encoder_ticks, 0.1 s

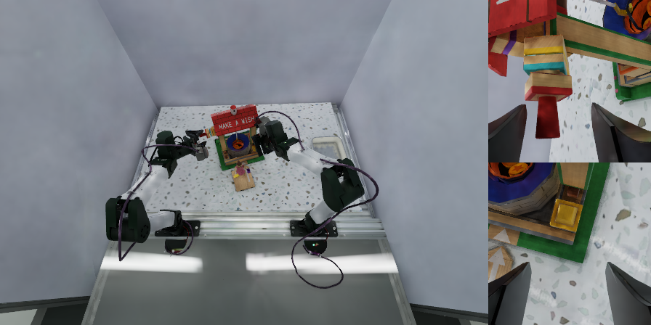R joints 31 88 60 -12 -1 -1, 358 -88 133, 66 41 -64, 53 -85 1, 59. L joints -5 66 39 7 44 77, 354 182 215, 62 -75 -24, -49 -13 -86, 50. Camera -208 -47 932, 51 5 -86, 1 -100 -5
2399,3044,2729,1906,2041,2031,59,1992,2804,2488,2126,2545,2925,50

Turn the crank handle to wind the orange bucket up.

2399,3044,2729,1906,2041,2031,60,1984,2812,2506,2139,2518,2924,50
